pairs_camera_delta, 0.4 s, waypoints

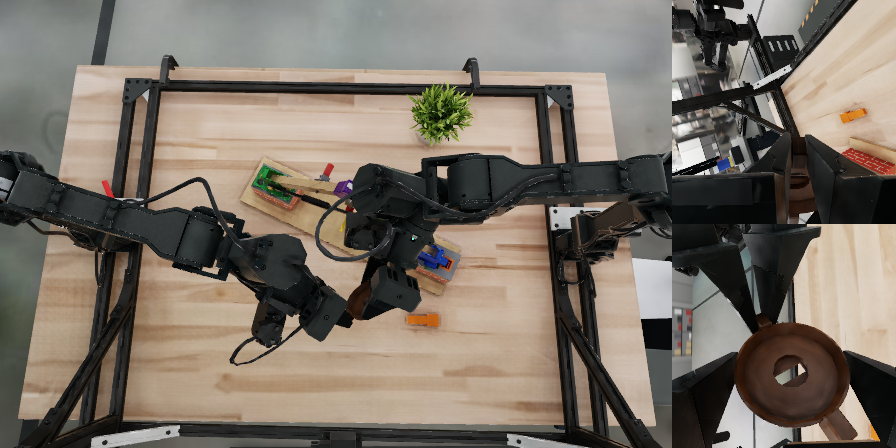R 49 107 650, -43 79 44, 4 -47 88, 74. L 11 138 642, 73 55 40, -38 -17 91, 10. Camera 913, 0 -23 -97

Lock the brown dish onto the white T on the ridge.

R: position x=-1 y=+1 z=+0 grip=-41 | L: position x=-1 y=-1 z=-1 rotation rx=+0.1 ry=+0.1 rz=+0.0 grip=+11
